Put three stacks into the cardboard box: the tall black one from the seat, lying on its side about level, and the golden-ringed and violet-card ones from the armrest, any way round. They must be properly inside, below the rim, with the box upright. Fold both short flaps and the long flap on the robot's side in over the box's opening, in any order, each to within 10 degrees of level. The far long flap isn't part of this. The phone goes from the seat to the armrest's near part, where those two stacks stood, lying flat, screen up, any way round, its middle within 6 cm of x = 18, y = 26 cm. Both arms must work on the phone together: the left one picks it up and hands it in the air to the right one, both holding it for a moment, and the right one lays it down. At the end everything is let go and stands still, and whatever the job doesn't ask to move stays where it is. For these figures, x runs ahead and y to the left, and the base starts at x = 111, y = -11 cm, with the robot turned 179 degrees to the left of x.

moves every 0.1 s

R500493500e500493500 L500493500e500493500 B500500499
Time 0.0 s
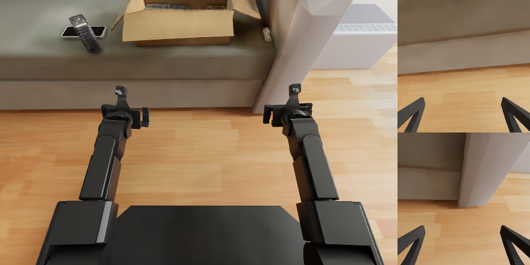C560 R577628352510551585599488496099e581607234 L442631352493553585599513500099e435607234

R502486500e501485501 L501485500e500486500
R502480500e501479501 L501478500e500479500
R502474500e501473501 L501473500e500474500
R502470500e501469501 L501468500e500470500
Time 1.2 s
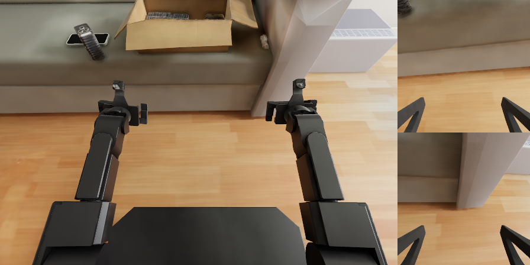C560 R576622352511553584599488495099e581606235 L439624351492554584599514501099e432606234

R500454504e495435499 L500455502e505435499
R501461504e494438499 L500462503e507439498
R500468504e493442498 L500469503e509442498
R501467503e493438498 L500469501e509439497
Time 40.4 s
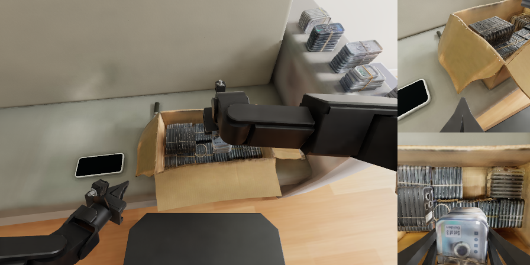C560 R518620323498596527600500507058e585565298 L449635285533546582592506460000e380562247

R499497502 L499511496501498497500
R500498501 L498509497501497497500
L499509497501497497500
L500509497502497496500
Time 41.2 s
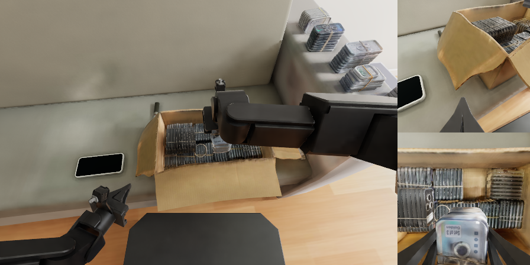C560 R518620323498596527600500507058e585564298 L449639284533540585593501463000e381567245

L499500498
L499501498
L499500498
L499501498
L499501498
L499501498
L499501498
L499501498
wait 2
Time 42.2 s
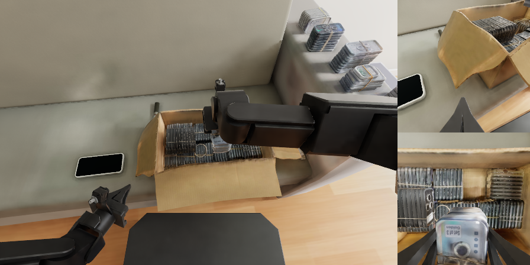C560 R518620323498596527600500507058e585565298 L449640284533541585593501464000e382568245

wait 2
R500509501 L507512503502500500500
R500517501500502500490 L514525506504500499500
R503523499498504499490 L516529506503500499500
R501529495497503499490 L511530507503500500500
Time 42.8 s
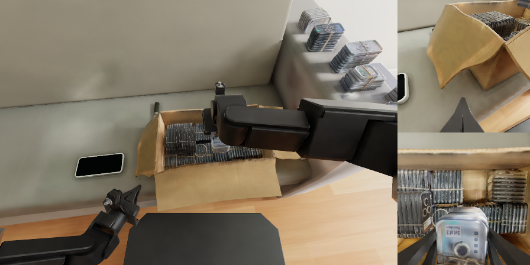C560 R518624325498596529600500506058e584568296 L455648286534536587593500463000e388576246

R500528498499503500490 L509530511504499500500
R501523497498503500490 L507525509
R502523496497503499490e497520485 L504513515
R501522499499503499490e496521484 L498505523501500501500
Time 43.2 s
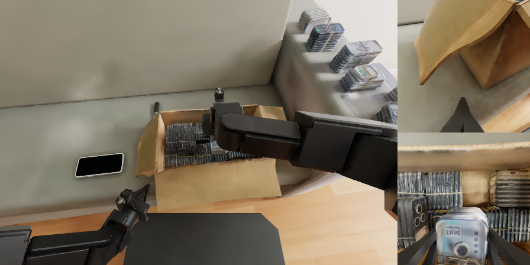C560 R518631326499595530600500504058e583574291 L459657289534534587593499464000e394582247

R500524494497503500490 L495499532e501498508
R501520493497501500490 L497493535503500501500e501496509
R502513497 L489480521506500500500
R502512497 L482470510507500499500
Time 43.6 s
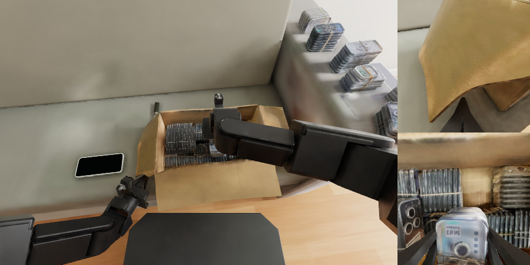C560 R518636326499595530600500503058e583579288 L457654298533531589594500465000e393581249

R501511495497501500490 L483477503504500499500
R500509493497501499523 L484471503505500499500
R499506494498501500523 L487464503507500498500
R498505495498500500520 L490468503506501499500
